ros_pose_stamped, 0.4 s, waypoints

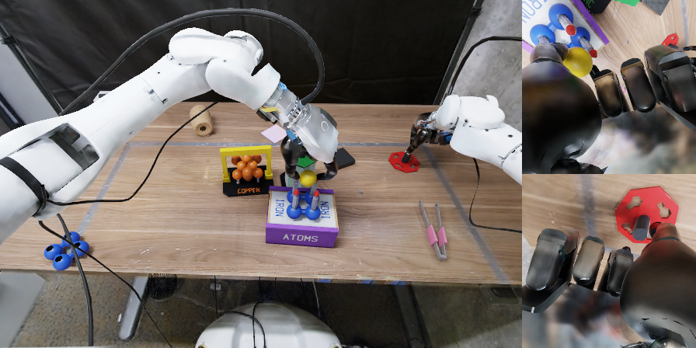R 670 -430 61, 0 1 -100, -84 55 1, 38, tips -24 -136 242, -22 -187 243, -3 -138 146, 20 -138 142, 36 -148 131. L 440 -70 190, 17 7 -98, 8 -100 -6, 35, tips -31 145 230, -32 190 231, -6 148 137, 11 154 131, 27 162 117. Camera 30 23 631, 68 1 -73, 1 -100 -1
right_pose: {position: {x: 0.6698, y: -0.4304, z: 0.0613}, orientation: {x: 0.477, y: -0.879, z: -0.003, w: 0.001}}
right_gripper: {position: 0.0380}
right_thumb: {thumb_x: -0.0241, thumb_y: -0.1364, thumb_z: 0.2416}
right_index: {index_x: -0.0222, index_y: -0.1870, index_z: 0.2425}
right_middle: {middle_x: -0.0031, middle_y: -0.1385, middle_z: 0.1458}
right_ring: {ring_x: 0.0201, ring_y: -0.1376, ring_z: 0.1418}
right_little: {little_x: 0.0361, little_y: -0.1478, little_z: 0.1305}
left_pose: {position: {x: 0.4401, y: -0.0703, z: 0.1897}, orientation: {x: -0.995, y: -0.038, z: -0.085, w: 0.032}}
left_gripper: {position: 0.0349}
left_thumb: {thumb_x: -0.0309, thumb_y: 0.1452, thumb_z: 0.2297}
left_index: {index_x: -0.0319, index_y: 0.1898, index_z: 0.2307}
left_middle: {middle_x: -0.0061, middle_y: 0.1482, middle_z: 0.1367}
left_ring: {ring_x: 0.0107, ring_y: 0.1543, ring_z: 0.1306}
left_little: {little_x: 0.0272, little_y: 0.1621, little_z: 0.1174}

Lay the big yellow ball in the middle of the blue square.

right_pose: {position: {x: 0.6700, y: -0.4301, z: 0.0614}, orientation: {x: 0.476, y: -0.879, z: -0.004, w: 0.001}}
right_gripper: {position: 0.0407}
right_thumb: {thumb_x: -0.0239, thumb_y: -0.1370, thumb_z: 0.2415}
right_index: {index_x: -0.0221, index_y: -0.1868, index_z: 0.2425}
right_middle: {middle_x: -0.0030, middle_y: -0.1384, middle_z: 0.1459}
left_pose: {position: {x: 0.4394, y: -0.0694, z: 0.1535}, orientation: {x: -0.995, y: -0.039, z: -0.085, w: 0.032}}
left_gripper: {position: 0.0260}
left_middle: {middle_x: -0.0060, middle_y: 0.1482, middle_z: 0.1368}
left_ring: {ring_x: 0.0107, ring_y: 0.1544, ring_z: 0.1305}
